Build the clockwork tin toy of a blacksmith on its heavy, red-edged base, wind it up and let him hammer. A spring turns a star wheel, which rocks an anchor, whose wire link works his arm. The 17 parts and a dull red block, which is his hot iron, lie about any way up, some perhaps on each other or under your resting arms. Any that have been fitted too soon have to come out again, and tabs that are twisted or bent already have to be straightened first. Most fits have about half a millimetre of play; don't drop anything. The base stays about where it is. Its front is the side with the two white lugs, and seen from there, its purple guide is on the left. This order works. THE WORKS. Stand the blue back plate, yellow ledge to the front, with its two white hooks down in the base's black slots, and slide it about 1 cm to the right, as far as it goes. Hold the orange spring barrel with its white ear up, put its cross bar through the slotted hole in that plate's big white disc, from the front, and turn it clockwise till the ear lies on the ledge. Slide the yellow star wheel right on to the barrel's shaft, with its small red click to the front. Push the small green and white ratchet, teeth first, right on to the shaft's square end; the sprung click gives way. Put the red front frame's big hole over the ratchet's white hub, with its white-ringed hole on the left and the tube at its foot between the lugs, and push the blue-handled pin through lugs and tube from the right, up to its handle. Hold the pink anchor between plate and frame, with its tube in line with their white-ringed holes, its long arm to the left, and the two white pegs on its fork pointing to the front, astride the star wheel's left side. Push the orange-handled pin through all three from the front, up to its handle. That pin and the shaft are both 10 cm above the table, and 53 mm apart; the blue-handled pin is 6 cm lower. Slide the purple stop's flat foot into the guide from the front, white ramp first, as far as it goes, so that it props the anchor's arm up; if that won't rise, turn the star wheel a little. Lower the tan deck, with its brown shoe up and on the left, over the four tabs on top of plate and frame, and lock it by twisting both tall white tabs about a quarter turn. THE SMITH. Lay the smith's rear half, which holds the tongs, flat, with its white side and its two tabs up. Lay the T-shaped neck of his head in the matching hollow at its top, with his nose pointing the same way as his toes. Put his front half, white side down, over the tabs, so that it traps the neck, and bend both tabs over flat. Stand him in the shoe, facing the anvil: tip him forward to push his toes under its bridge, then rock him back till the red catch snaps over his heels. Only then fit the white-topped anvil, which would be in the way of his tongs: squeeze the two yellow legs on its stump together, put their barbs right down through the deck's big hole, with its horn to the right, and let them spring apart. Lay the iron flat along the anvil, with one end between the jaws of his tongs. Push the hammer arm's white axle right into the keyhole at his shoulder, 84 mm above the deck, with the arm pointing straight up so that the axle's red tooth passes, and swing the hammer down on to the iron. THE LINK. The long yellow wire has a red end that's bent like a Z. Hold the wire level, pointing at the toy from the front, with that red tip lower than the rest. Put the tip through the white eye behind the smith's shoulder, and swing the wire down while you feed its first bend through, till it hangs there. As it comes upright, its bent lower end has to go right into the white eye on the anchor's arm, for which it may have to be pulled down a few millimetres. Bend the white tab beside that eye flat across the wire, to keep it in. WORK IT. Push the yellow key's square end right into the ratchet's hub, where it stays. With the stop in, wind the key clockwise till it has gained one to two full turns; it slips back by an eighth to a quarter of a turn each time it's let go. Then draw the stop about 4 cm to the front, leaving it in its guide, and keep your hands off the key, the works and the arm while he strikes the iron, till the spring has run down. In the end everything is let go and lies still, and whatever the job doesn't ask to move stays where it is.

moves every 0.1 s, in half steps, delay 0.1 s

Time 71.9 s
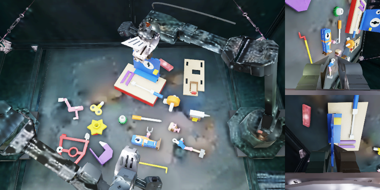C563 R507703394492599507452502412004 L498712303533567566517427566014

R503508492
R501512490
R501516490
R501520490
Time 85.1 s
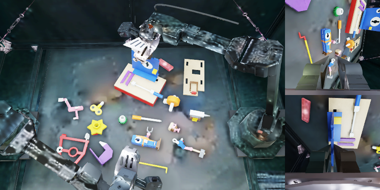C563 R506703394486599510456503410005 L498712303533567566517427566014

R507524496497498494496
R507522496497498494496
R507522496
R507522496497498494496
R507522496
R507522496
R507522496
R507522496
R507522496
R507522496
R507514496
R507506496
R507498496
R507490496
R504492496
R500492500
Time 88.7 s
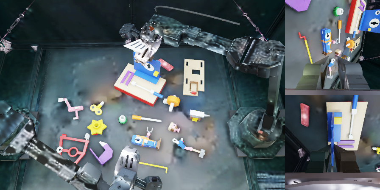C563 R507704392488599510452503412004 L498712303533567566517427566014

R506518494
R504520496
R504520496
R504520496
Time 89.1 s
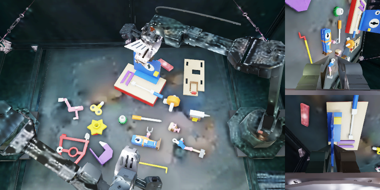C563 R508704392487599510452503412004 L498712303533567566517427566014

R504520496
R504518496
R504518496
R504518496
R504518496
R503518494
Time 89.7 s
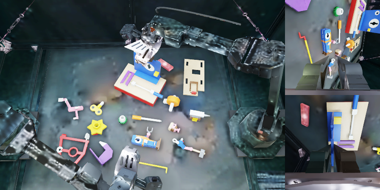C563 R508705392487599510452503412004 L498712303533567566517427566014

R501510496
hold
hold
hold
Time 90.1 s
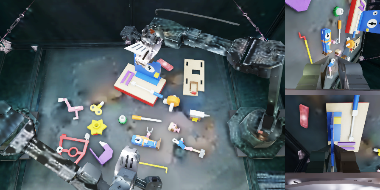C563 R508706392488599510452503412004 L498712303533567566517427566014

R501504499500502503496
R499508501500502506497
R499506499
R497506500
R497504500
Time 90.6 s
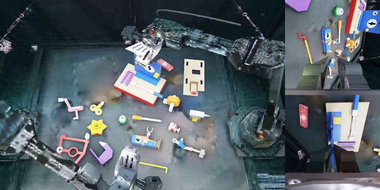C563 R508707392486599511452503413004 L498712303533567566517427566014

R499506501
R497504500
R497504500
R499504501
R497504500
R497504500
R497504500
R497504500
R497504500
R497504500
R500502500500500500514
R501500499500500500511
R501500499500500500507
hold
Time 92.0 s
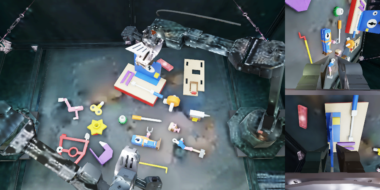C563 R508707392486599510451502413015 L498712303533567566517427566014

R501496504
R500496506
R500496506
R500496503
R501496504
R500496503
R500496503
R499496501
R500496503
R499496501
R499496501
hold
R501472499 L496510527494498514486
R506444497 L487518555488496525486
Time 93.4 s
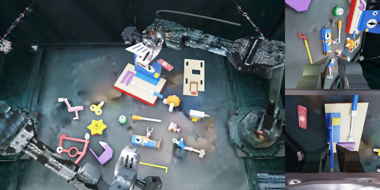C563 R508707391487599509451502413015 L498712302533568566518427566009

R504444496 L490516558489494523500
R521436496506502509500 L490510564487492518500
R540434495510504516500 L487508558486494520500
R552434493511506517500 L485510556484494521500
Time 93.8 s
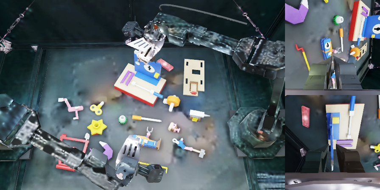C563 R510698390485598511451502413015 L496717311521576562527435571000

R565448495510508518500 L485508559483494520500
R575460494510508518500 L483508559481494521500
R579464492511510520500 L483508556480496520500
R579474486513510521500 L480508556477496520500
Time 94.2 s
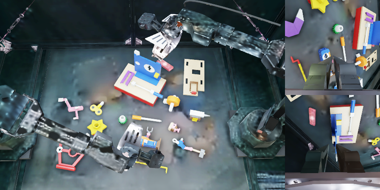C563 R520688389473595519448502415015 L493720320508583555534446577000

R581482482514510520500 L478508555476496518500
R574490484511510517500 L480504551476496515500
R575500482511510517500 L478506555472496514500
R577506481511510517500 L474506559466498517500
